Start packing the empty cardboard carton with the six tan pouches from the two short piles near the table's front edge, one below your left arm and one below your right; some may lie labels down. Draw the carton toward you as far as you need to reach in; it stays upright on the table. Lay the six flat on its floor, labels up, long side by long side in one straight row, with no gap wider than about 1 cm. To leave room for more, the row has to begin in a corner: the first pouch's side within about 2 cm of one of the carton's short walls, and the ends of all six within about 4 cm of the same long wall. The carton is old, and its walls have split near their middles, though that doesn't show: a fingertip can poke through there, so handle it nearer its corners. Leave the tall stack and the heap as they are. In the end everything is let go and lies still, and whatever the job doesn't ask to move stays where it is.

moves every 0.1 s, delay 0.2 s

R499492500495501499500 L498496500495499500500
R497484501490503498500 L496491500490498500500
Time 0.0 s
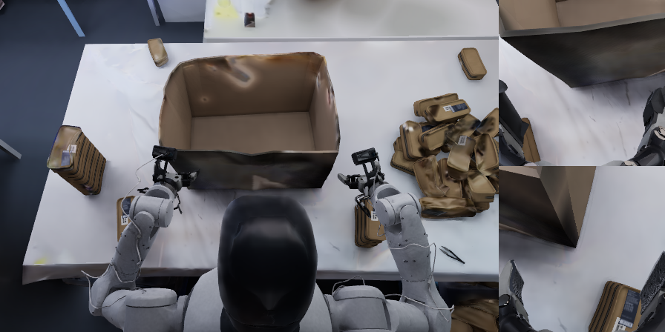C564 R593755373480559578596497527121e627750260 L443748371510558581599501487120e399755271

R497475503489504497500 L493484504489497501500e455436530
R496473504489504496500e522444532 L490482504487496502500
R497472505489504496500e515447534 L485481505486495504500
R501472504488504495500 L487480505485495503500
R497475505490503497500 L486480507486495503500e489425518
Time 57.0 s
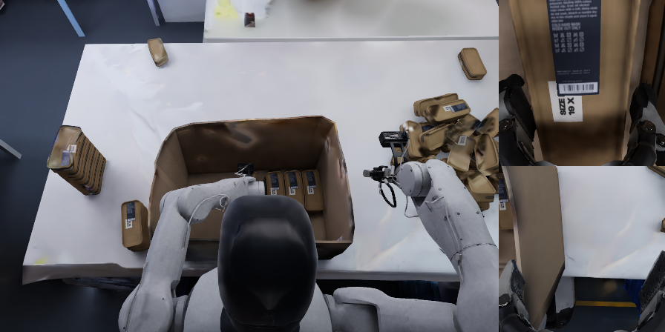C564 R606730358499587550600500501119e609652252 L502831379499594535600499504096e455714325

L501490501501505485500
L499487501501506482500
L498488500501506483500
L505492500501504489500
L512495501500502494500
L519497501500501497500
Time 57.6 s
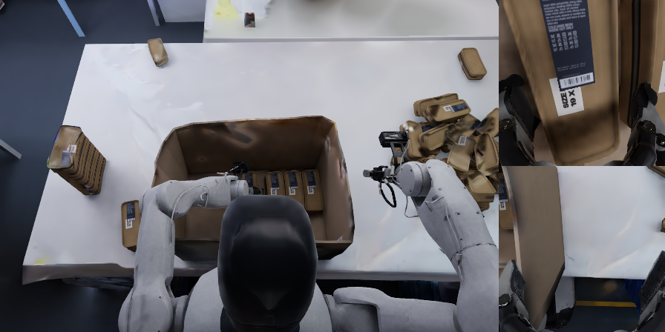C564 R606730358499587550600500501119e609652252 L503827379527590534596473495096e445711326

L517500501e505509500
L515500500e504508499
L512500500
L507500500
L503500499
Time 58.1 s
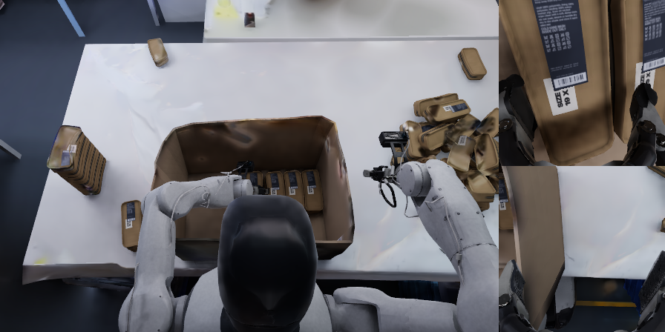C564 R606730358499587550600500501119e609652252 L510826379529589534595471494096e445713326

hold
hold
L496499500
L491497500
L492490500
L496484500500500501500
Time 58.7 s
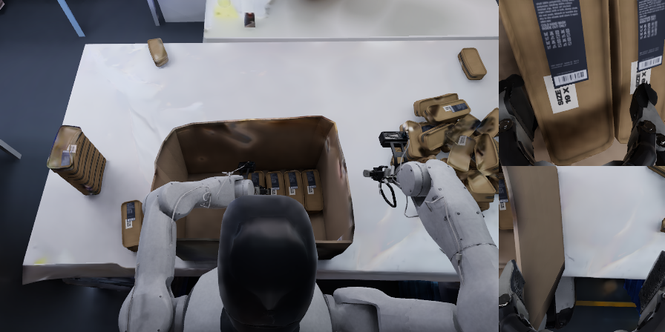C564 R606730358499587550600500501119e609652252 L510826379530589534595470494096e446711326

L499468499500497507500
L499455498500495513500
L499445498500497513500
L494444496500498511500e497464496
L485442497501497510500e490462493
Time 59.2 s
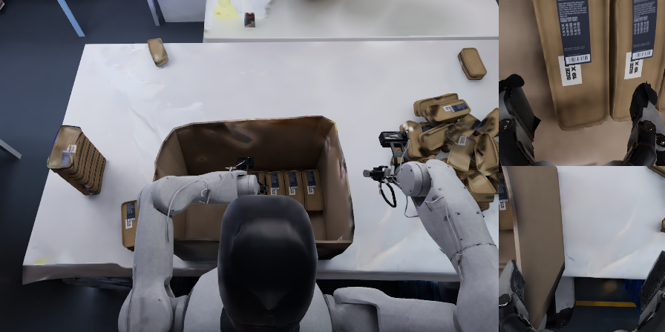C564 R606730358499587550600500501119e609652252 L507810377514593533599485500096e445699325

L483440495500496509500
L475439496500498506500
L469440496501499503500
L461441496
L461442495e475449467
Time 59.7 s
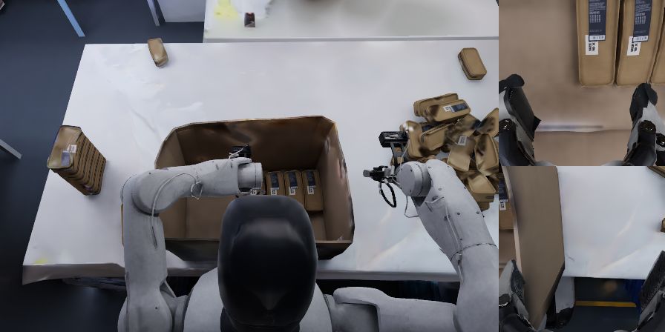C564 R606730358499587550600500501119e609652252 L496782374500594533600499505096e439678319

L459442496e477451462
L458441496
L457444496
L457447494
L452455493
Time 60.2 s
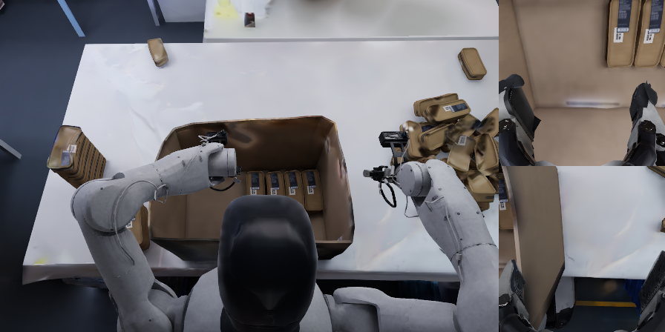C564 R606730358499587550600500501119e609652252 L476754370499594533600500504096e424658303

L450461491
L446471489501498500507
L443476488501497500507
L439486485500497500509
L436492484501497500505
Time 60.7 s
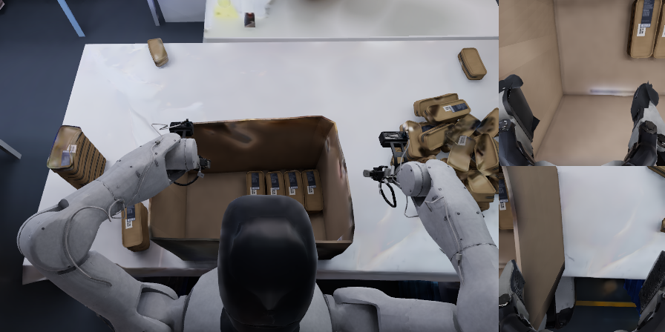C564 R606730358499587550600500501119e609652252 L450737366498594534600500505102e408653283

L435497482500496499506e459523462
L434498482500496499500e460529463
L436500483500497498506
L436500483500497499505
L440505484501496499507
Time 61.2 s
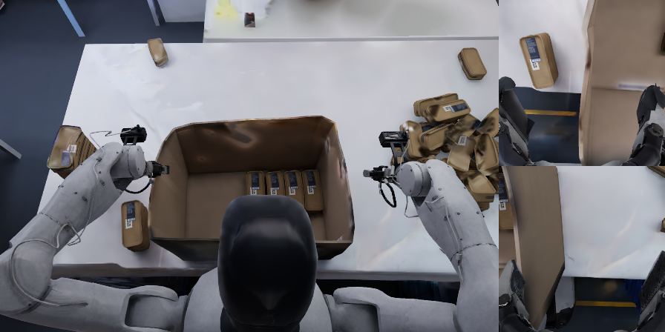C564 R606730358499587550600500501119e609652252 L417735358497594533600500509111e391661265

L445510484501495499505e479531473
L455520485500495499505e482531479
L464527487501495499500
L473539487500494499500
L480547487500494499500
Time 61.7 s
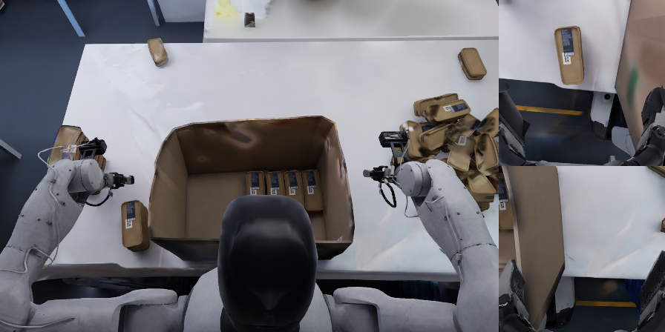C564 R606730358499587550600500501119e609652252 L390743351494594534599500516119e382674253

L490558488499493499500
L497564488499493500500
L502567488499494499500
L502567487498493499500
L501565488498493499500
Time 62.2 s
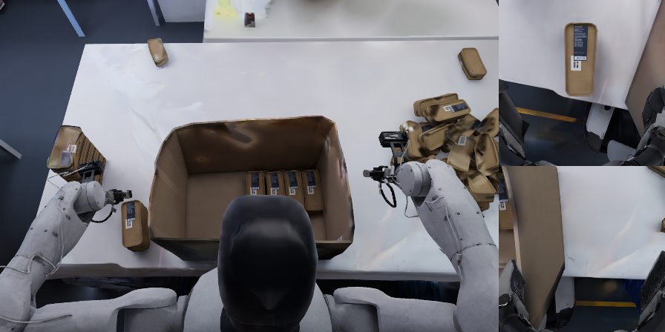C564 R606730358499587550600500501119e609652252 L385770347490593534596500528119e378683253

L503563489498494499500e493530512
L501547491499495500500e496523509
L500533492499497500500
L500516496
L500506498
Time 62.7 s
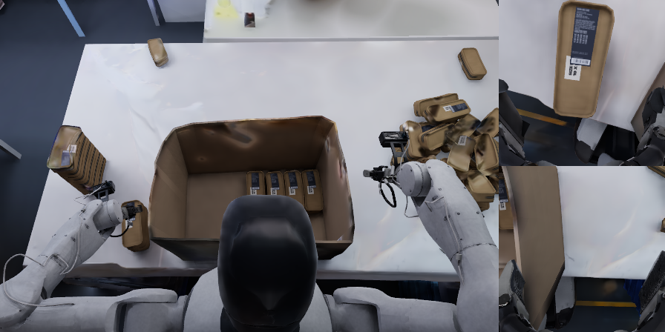C564 R606730358499587550600500501119e609652252 L385796343487594533593500537119e375695257

hold
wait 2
L500513499500504500500
L501526498500509500500
L503536496499510499500
L502540496499510499500
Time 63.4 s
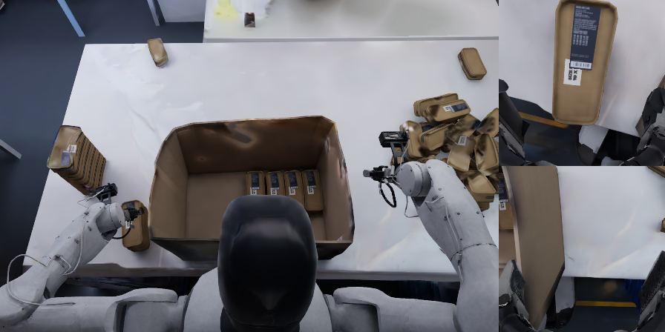C564 R606730358499587550600500501119e609652252 L385802343489594534595500531119e375701257

L502537497499506499495
L501533496499502499495
L501525499499500499494
L500520499e504526496
L501509501500500500460e503516496
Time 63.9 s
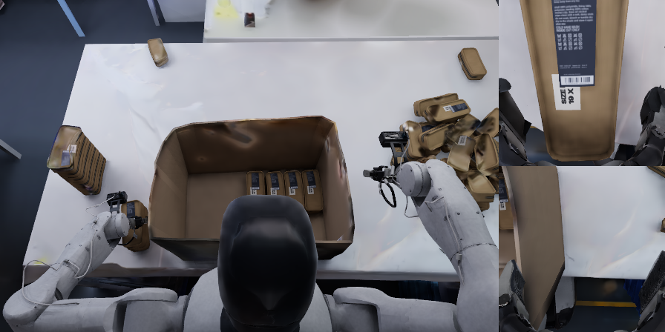C564 R606730358499587550600500501119e609652252 L386819341493594533598500521114e375714256

L501504499500499500460
L500500501501500500460
L501500500500500499471
L501500500500500500472
L501500500500500500472
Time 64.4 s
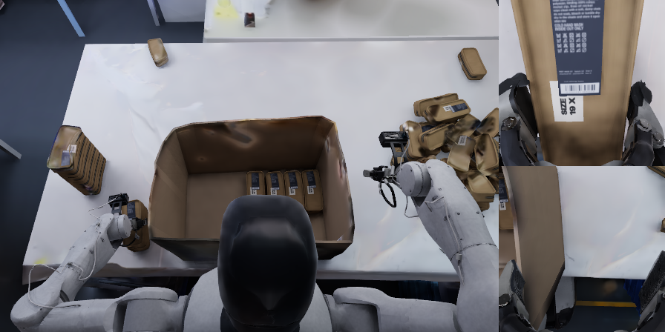C564 R606730358499587550600500501119e609652252 L386821342493594533598500522088e376719255

L501500500500500500473
L501494500
L501487500
L499480501
L498477501
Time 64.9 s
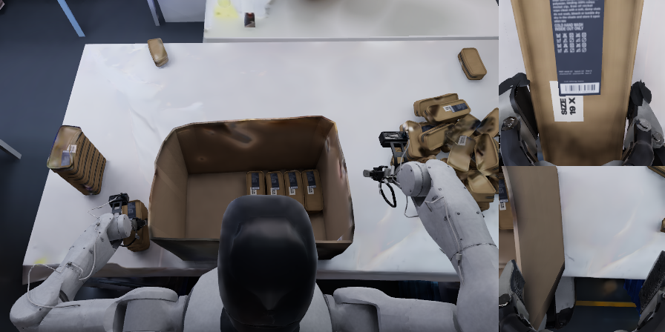C564 R606730358499587550600500501119e609652252 L386819341493594533598499522088e375717255

L498479501
L498481501
L498489501
L498496501
hold
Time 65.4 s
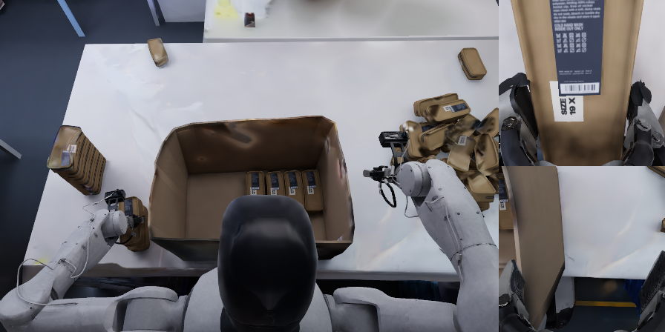C564 R606730358499587550600500501119e609652252 L386810342493594533598500522087e375707256

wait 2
L501489502
L502478503500501500490
L503458506501503500490
L505444508501503501490
L504434509501504502490
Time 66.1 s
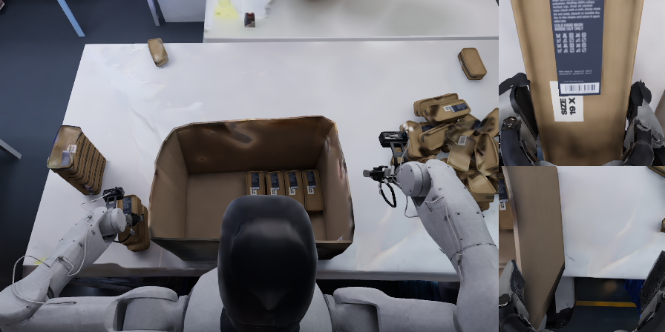C564 R606730358499587550600500501119e609652252 L388802342495594533598498521087e376697257

L507433508500504501490e519440500
L505430509501503501490e522445495
L506428510501504502490
L507428510501504501490
L508428511502503501490
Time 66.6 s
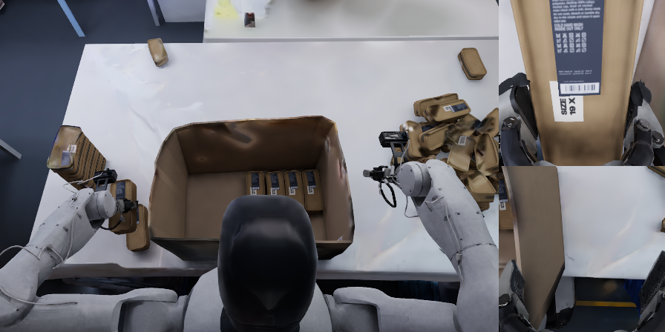C564 R606730358499587550600500501119e609652252 L391769345496595532599499515087e383672257

L513435513502503501490
L520442515502503501490
L530454517502503501490
L537463517
L547476518500503500490
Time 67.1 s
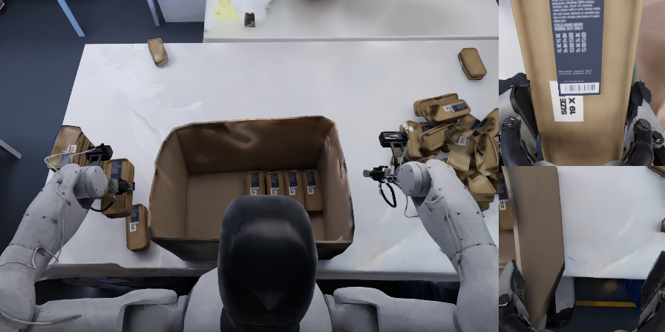C564 R606730358499587550600500501119e609652252 L401739351497594534599500510087e391660255

L553484521500503500490
L560494522
L565499523500503501490
L564508521499504501490e517497544
L560513520e515503545
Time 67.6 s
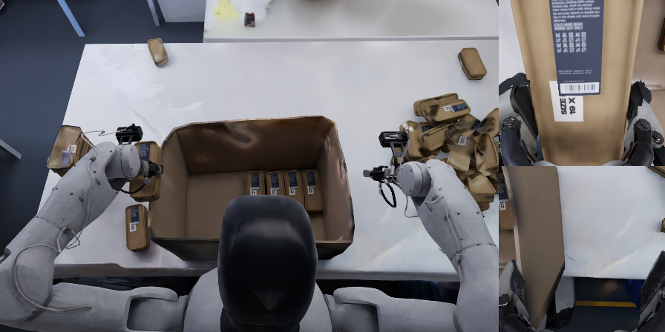C564 R606730358499587550600500501119e609652252 L429731360498594534600499508087e400654269

L555524517
L550531515
L543543511499502500490
L539549510
L533559507
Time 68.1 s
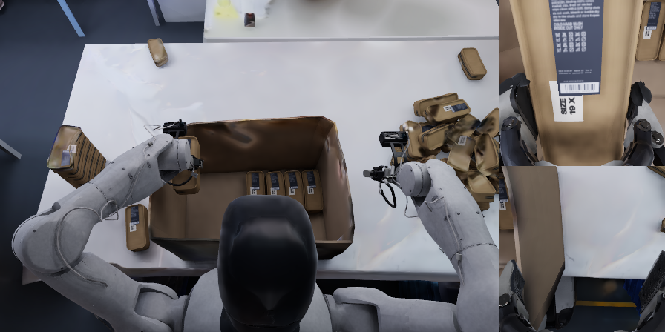C564 R606730358499587550600500501119e609652252 L455744369499594535600500505087e410656290

L530564506
L528568505
L528567505
L526567505
L524566504
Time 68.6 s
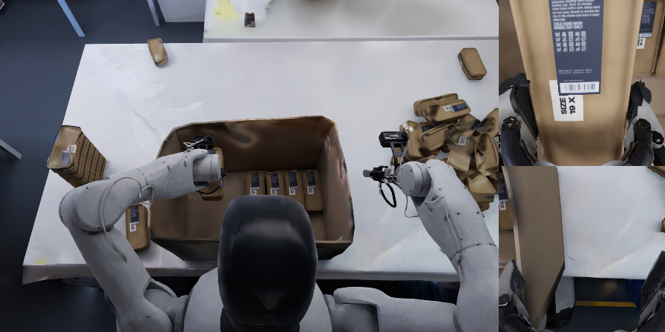C564 R606730358499587550600500501119e609652252 L471774373499594535600500504087e420670310

L520563503
L518560503
L513555504
L510552504
L504539503
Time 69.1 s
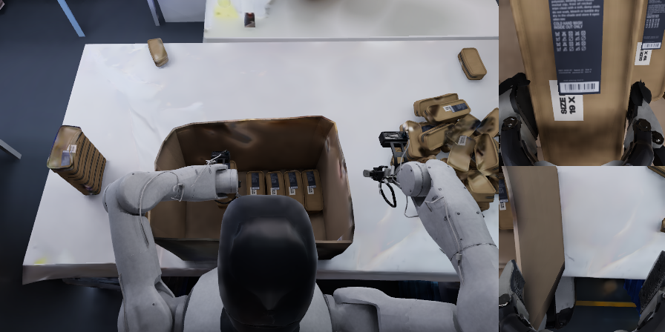C564 R606730358499587550600500501119e609652252 L481804376499594534600499504087e431689322

L500527501
L499512502
L499504501
hold
hold
